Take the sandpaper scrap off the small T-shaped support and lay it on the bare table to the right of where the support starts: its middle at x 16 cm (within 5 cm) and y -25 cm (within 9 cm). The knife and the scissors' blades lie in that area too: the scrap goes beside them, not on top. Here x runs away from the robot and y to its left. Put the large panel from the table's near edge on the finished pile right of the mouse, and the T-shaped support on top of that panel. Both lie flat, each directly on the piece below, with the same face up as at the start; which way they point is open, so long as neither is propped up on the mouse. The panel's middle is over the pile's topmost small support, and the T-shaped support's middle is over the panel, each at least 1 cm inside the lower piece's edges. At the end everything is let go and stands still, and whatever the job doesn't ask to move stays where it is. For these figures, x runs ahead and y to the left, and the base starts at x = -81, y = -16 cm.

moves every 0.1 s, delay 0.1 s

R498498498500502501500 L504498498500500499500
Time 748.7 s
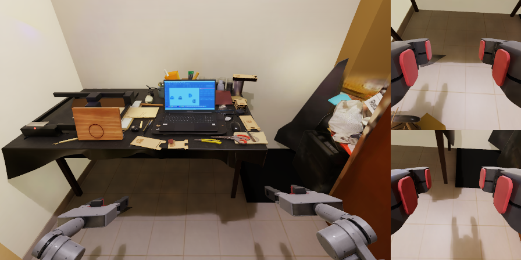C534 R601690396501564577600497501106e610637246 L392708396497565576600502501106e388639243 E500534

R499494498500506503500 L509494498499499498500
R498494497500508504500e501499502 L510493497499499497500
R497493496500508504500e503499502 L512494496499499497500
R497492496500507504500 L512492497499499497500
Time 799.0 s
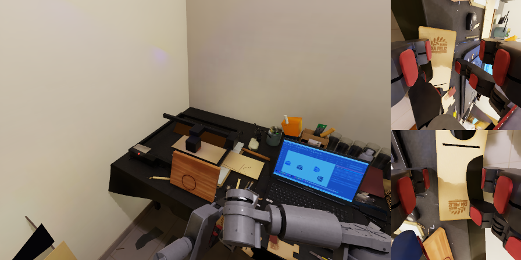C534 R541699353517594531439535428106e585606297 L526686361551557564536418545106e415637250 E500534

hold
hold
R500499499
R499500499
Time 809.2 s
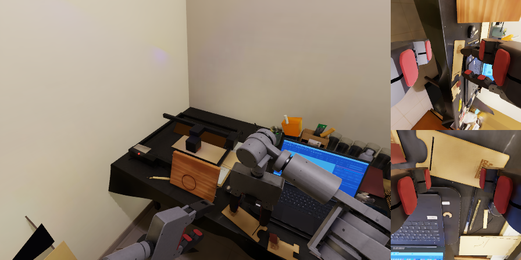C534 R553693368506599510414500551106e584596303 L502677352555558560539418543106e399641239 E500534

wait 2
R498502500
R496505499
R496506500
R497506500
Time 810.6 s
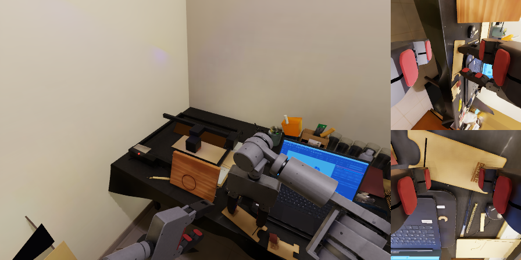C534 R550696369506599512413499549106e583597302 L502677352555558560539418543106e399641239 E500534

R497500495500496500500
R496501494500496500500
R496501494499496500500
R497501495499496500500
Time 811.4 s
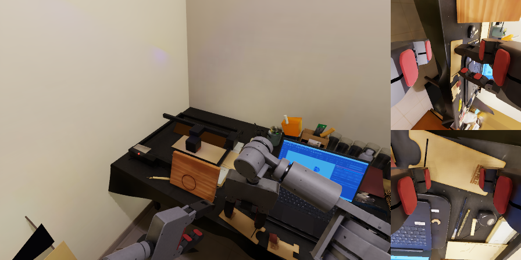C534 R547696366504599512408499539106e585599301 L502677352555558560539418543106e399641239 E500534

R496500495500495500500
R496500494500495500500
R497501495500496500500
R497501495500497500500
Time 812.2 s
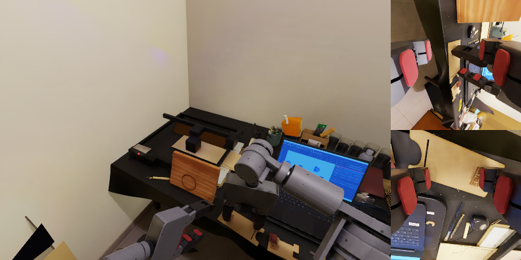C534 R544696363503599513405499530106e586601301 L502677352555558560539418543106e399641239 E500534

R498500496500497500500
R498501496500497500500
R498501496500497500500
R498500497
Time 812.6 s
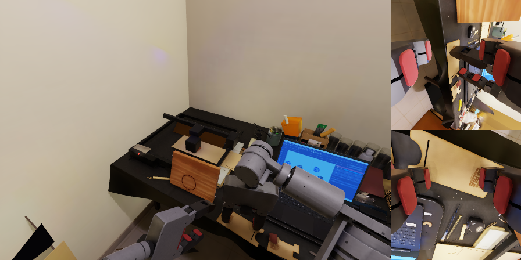C534 R543696362502599513403499526106e587602300 L502677352555558560539418543106e399641239 E500534

R497501496499497500500
R498501496
R497500496500497500500
R498500495500497500500
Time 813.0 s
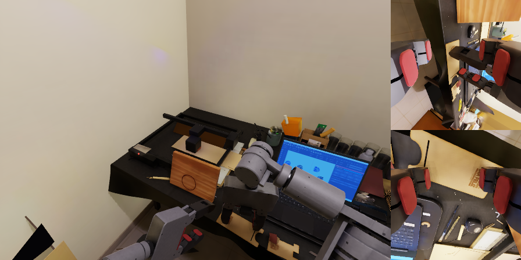C534 R542696361502599513403499523106e587602300 L502677352555558560539418543106e399641239 E500534

R499500496
R499501498
hold
Re502496502
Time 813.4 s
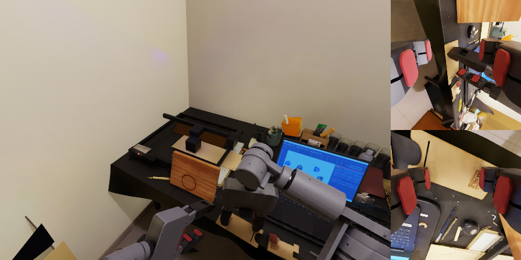C534 R542696360502599513402499521106e587602300 L502677352555558560539418543106e399641239 E500534

Re502496502
hold
hold
hold
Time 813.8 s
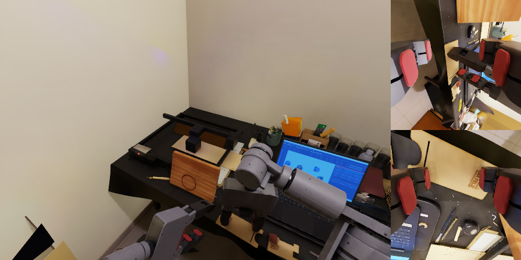C534 R542696360502599513402499521106e588602300 L502677352555558560539418543106e398641239 E500534

R500500498500498500500 L497500499
R499500498 L495500498
R499501498499498500500 L496500499
L496500499
R499500498500498500500 L496500499
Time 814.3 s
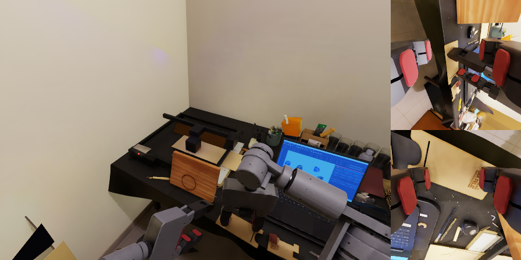C534 R542696360501599513402499520106e588602300 L501677352555557561538418543106e397641238 E500534

R499500498 L496500499
L496500499
R500500498500499500500 L496500499e502500494
R499500498500498500500 L497500498e503500493
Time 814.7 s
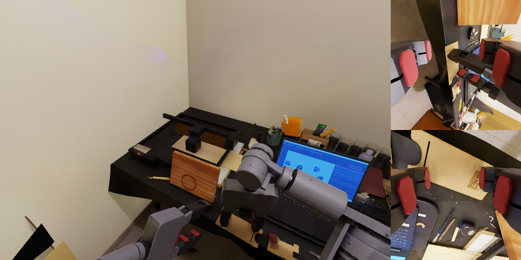C534 R541696359501599513401499516106e588602300 L499677352555557561539418542106e396641237 E500534

R499501498 L497500498
R499501498499498500500 L496500499
L497500499
R499500498500497500500 L499500499
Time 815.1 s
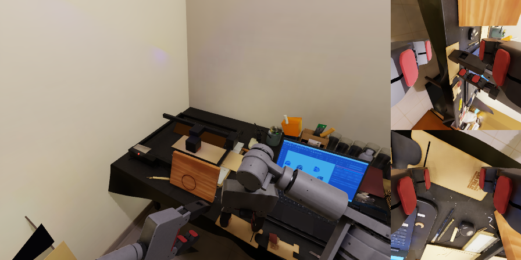C534 R541696359501599513401499515106e588602300 L498677351555557561538418543106e396641236 E500534

R499500497500497500500
R499500497500497500500
R499500497500497500500
R499501497500497500500
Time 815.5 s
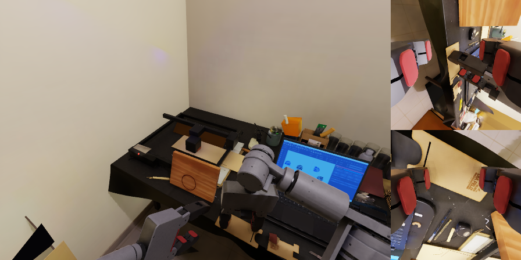C534 R540696358500599513400499509106e589603300 L498677351555557561538418543106e396641236 E500534

R499501498500497500500
R499500498499497500500
R499500497499497500500
R499500498
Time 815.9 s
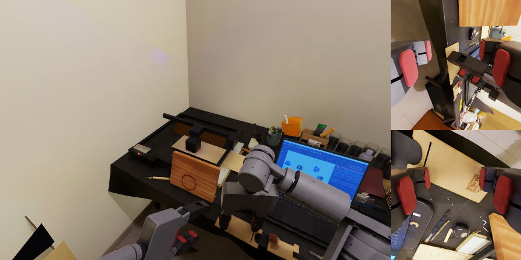C534 R540696357500599513400499505106e589603300 L498677351555557561538418543106e396641236 E500534

hold
hold
hold
R499501497
R498501495
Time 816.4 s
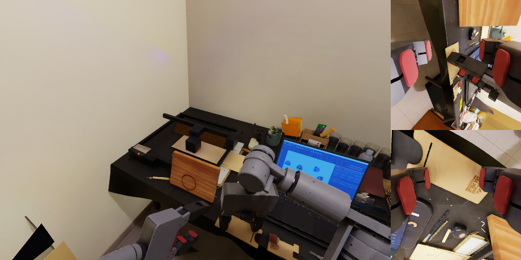C534 R540696357500599513400499505106e589603300 L498677351555557561538418543106e396641236 E500534

R497498494
R497496494
R499493496500498499500
R500490498500497499500
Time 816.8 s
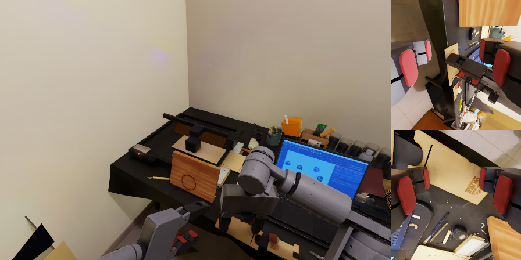C534 R540695354500599512400500505106e589603300 L498677351555557561538418543106e396641236 E500534

R500493500499492498500
R500498500499487496500
R500499500499484496500
R500499499499483496500
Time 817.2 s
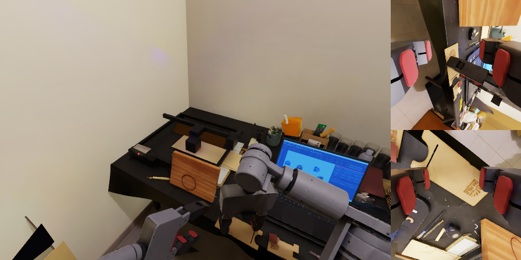C534 R540693354503599511401504487106e587600301 L498677351555557561538418543106e396641236 E500534

R501498499499483495500
R500498499498483495500
R500499500498483496500
R500499500499483496500e491498499
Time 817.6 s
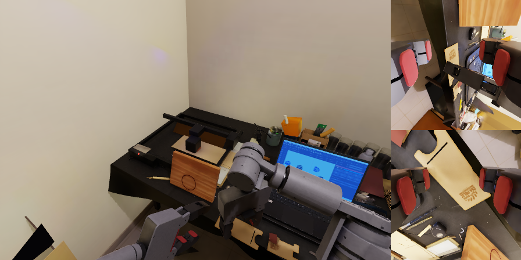C534 R540693354507599510408510462106e584597302 L498677351555557561538418543106e396641236 E500534

R500499499499483495500e490499498
R500499499499483495500
R500499500499484496500 L505499503
R501500500500486496500 L511499506500498500500
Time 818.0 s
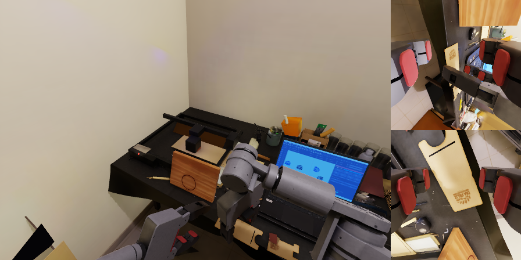C534 R540693354511599511422515440106e581596302 L498678351555558560538418543106e397641236 E500534

R501500499500490497500 L510499505e517499498
R500501500501493498500 L510499505
R500502500502495498500 L512499506500498500500
R501503500502495498500 L512499506
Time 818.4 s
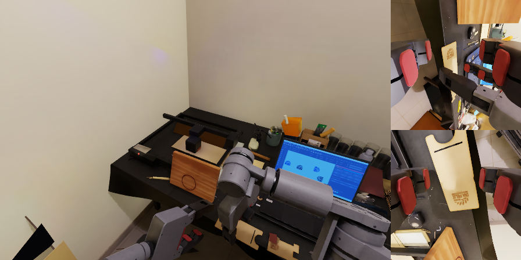C534 R539693353513598513430519431106e581596302 L503678354553558562538418544106e403640236 E500534

R501503500502495498500 L512499506500498500500
R501503500502495498500e500509494 L513499506
R500503500502495498500e500510494 L513498507500498500500e508498510
R501502500502497499500 L508499505e501499510
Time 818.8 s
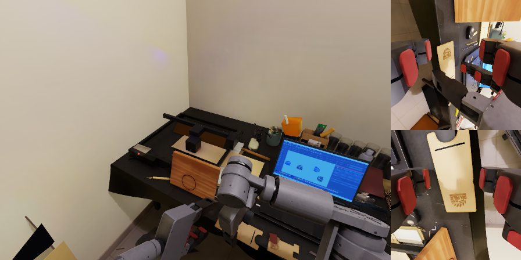C534 R540695354516597517436523427106e581599300 L509677356552558563536418545106e409639238 E500534

R500502499502496499500 L508499505500498500500
R500502499502495498500 L511499506
R502503500502495498500 L512499506500498500500e508498508
R501503500502495498500 L512499506500498500500
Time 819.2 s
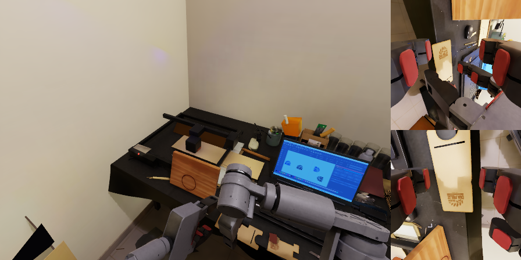C534 R539696353515597521442526423106e582601299 L513678358550558564535419546106e413639241 E500534

R501503500502495498500 L512498506501498500500
R500502500502495498500 L511498506
R501502500502496499500 L509500504500498499500e503498510
R501502500501497499500 L509502502e501499510
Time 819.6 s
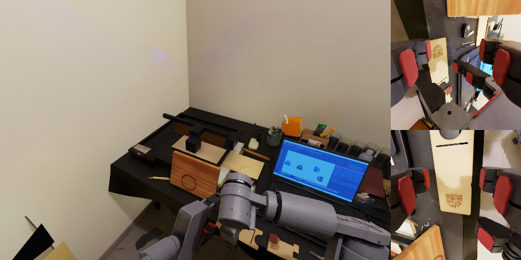C534 R539697353516595525448530420106e582603298 L518677360549557566533418547106e416638243 E500534

R501502500501498498500 L508501502
R500502500501498499500 L507501502
R500502500501498499500 L507500502500499500500
R500501500501498499500 L506501501
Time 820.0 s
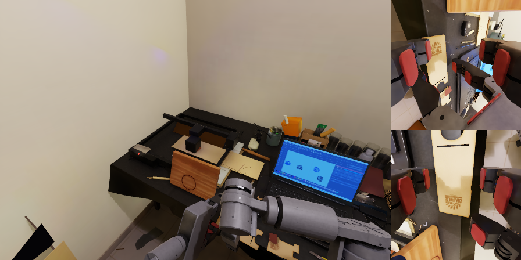C534 R540698353517595527451532419106e583604298 L520679361548558566533418547106e417637246 E500534

R501501500 L505500501e500499508
R500502500501498499500 L505501500500499500500e499499509
R500503501 L504502501
R500503501 L503501501
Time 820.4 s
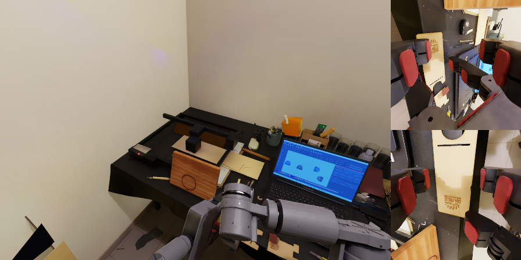C534 R540699353518594528453534418106e583605297 L523679361547557567533418547106e418637247 E500534

R500503501501500499500 L503502501
R501503501 L503501501
R502503501501499499500 L503501500500499500500
R500502500 L503502501
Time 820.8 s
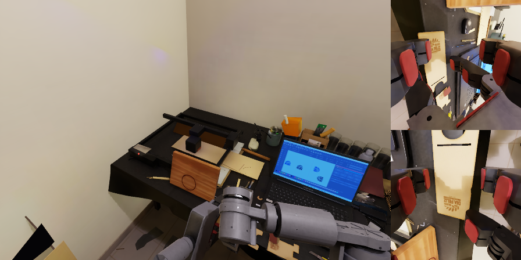C534 R541700353519594530455535418106e583605297 L524680361547558567533418547106e419636248 E500534

R500502500 L503501501e499499506
L502501500e497500506
L500503500
L500504500
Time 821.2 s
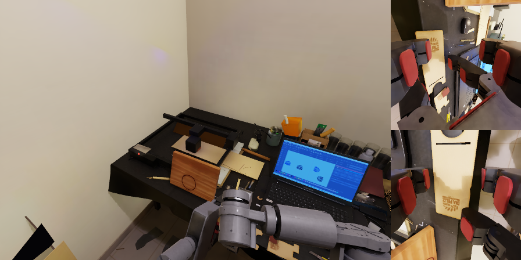C534 R540700353519594530455535418106e583606296 L525681361547558567533418547106e419636249 E500534

L500503500
L500503500
L500502500
hold
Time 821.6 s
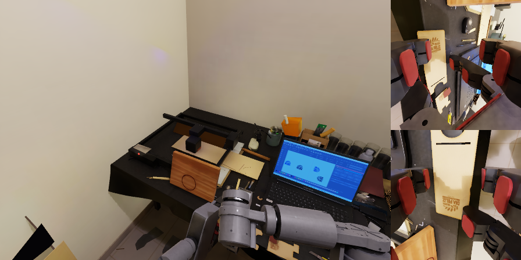C534 R540700353519593530455535418106e583606296 L525682361547557567533418547106e419636249 E500534

hold
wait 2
R501499501 L501501501
L501502503
R501500501500501500500 L501502503
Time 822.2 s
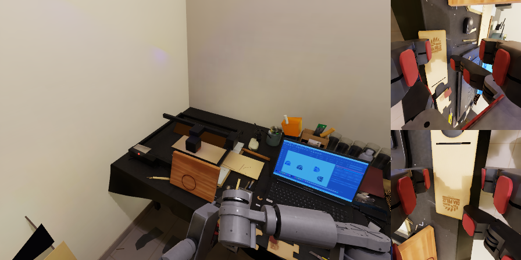C534 R540700353519593530455535418106e583605296 L525683361546558567533418547106e419636249 E500534

R500499502500502501500 L501501502
R500499503 L500502501
R501499503499502501500 L500502500
R501499503 L500502500
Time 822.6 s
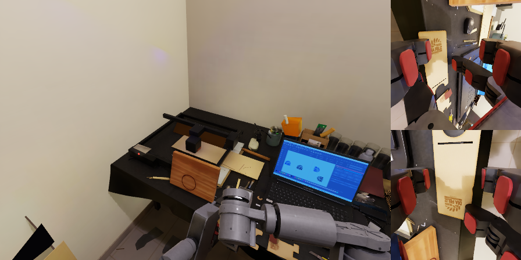C534 R541700355519594529453535419106e583605297 L525684362547558567533418547106e419636249 E500534

L500503500
L500503500
L500502500
L500502500
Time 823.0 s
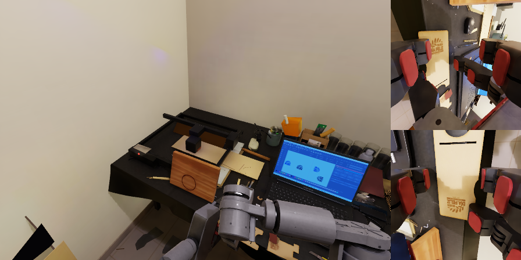C534 R541700356519594529452535420106e583605297 L526684362547557567532418547106e419636249 E500534

hold
hold
hold
hold
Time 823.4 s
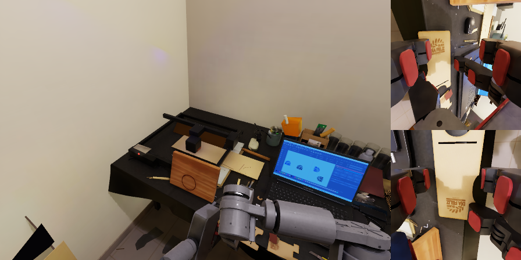C534 R541700355519594529452535420106e583605297 L526685362547557567532418547106e419636249 E500534

L500500500
R500500499 L500501500
hold
R500500499 L500501500
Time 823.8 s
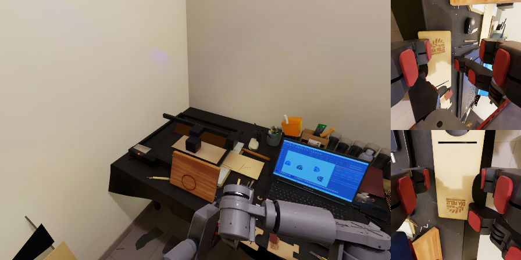C534 R541700355519594529452535420106e583605297 L526685362547557567532418547106e419636249 E500534

R500500499
R499500499 L500501500
hold
hold
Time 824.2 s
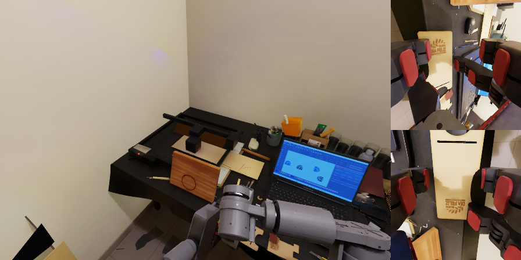C534 R541700355519594529452535419106e583605297 L526685362547557567532418547106e419636249 E500534

hold
hold
R500500500500500500495
R500500500500500500495
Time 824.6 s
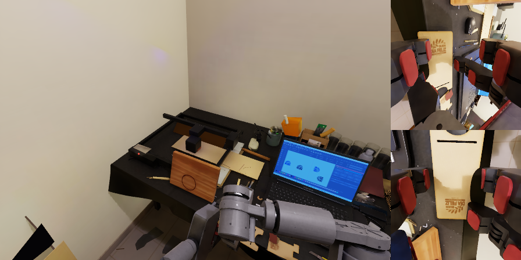C534 R541700355519594529452535419097e583605297 L526685362547557567532418547106e419636249 E500534

R500500499500500500495
R500500500500500500495
R500500500500500500495
R500499500500500500495
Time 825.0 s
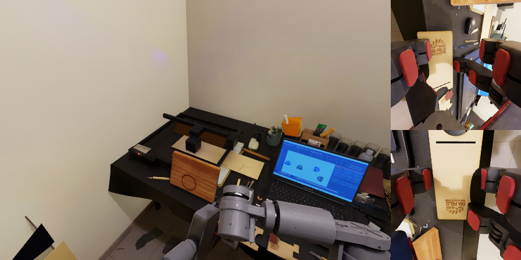C534 R541700355519594529452535420080e583605297 L526685362547557567532418547106e419636249 E500534

hold
R500500500500500500495
R500500500500500500495
hold
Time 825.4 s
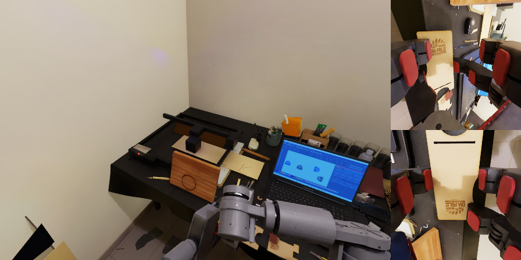C534 R541700355519594529452535420075e583605297 L526685362547557568532418547106e419636249 E500534

R500500500500500500506
R500500500500500500508
R500500500500500500505
R500500500500500500512
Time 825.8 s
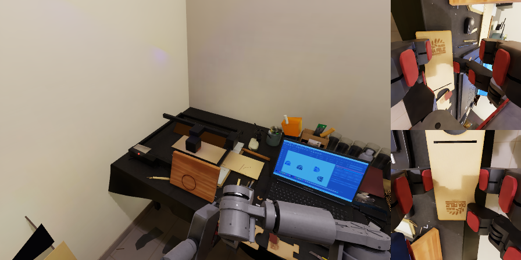C534 R542700355519594529452535420073e583605297 L526685362547557568532418547106e419636249 E500534

hold
R500499500500500500507
R500499500500500500508
R500500500500500500505
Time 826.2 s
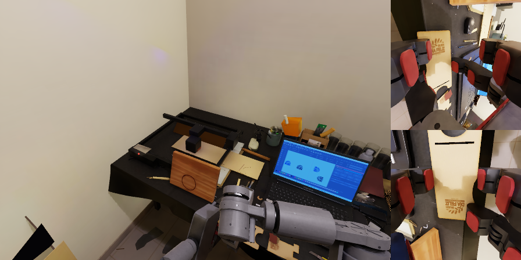C534 R541700355519594529452535420071e583605297 L526685362547557568532418547106e419636249 E500534

R500500500500500500510
hold
R500500500500500500508
R500500500500500500512
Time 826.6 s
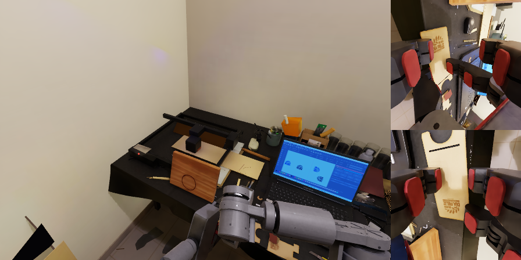C534 R542700355519594529452535420069e583605297 L526685363547557568532418547106e419636249 E500534

R500499500500500500506
R500499500500500500505
hold
hold
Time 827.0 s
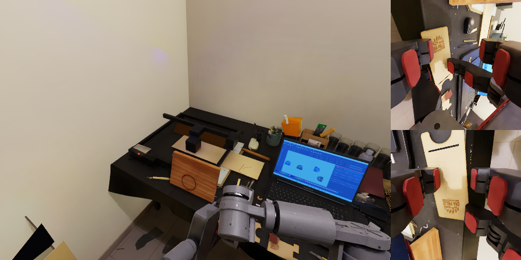C534 R541700355519594529452535420064e583605297 L526685363547557568532418547106e419636249 E500534

hold
R500500500500500500510
R500500500500500500505
hold
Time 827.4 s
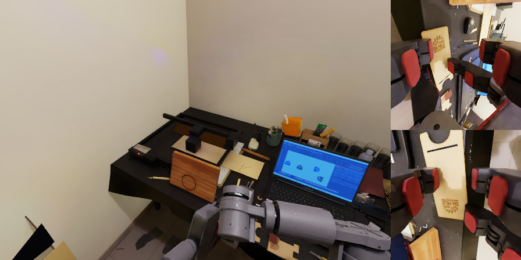C534 R541700355519594529452535420070e583605297 L526685363547557568532418547106e419636249 E500534

hold
R500500500500500500507
R500500500500500500510
hold
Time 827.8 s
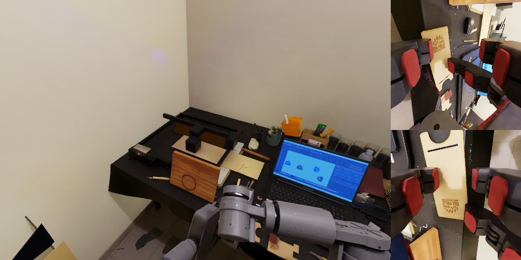C534 R541700355519594529452535420075e583605297 L526685363547557568532418547106e419636249 E500534

hold
hold
R500500500500500500507
R500500500500500500508
